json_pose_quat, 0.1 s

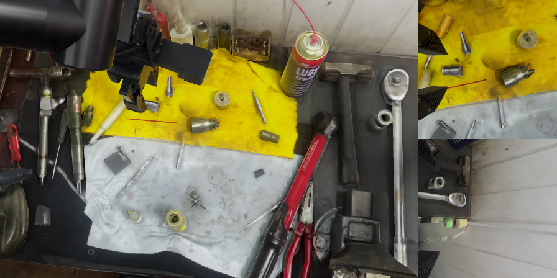R 487 -333 199, 79 21 -58, 27 -96 2, 103. L 452 209 65, 0 0 -100, -100 0 0, 46. Camera 173 -10 848, 28 9 -95, 31 -95 0
{"right": {"position": [0.487, -0.333, 0.199], "rotation": [0.054, -0.880, -0.126, -0.455], "gripper": 0.103}, "left": {"position": [0.452, 0.209, 0.065], "rotation": [0.001, 0.707, -0.707, 0.000], "gripper": 0.046}}

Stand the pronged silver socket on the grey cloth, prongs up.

{"left": {"position": [0.455, 0.205, 0.066], "rotation": [-0.002, 0.714, -0.701, 0.003], "gripper": 0.047}}
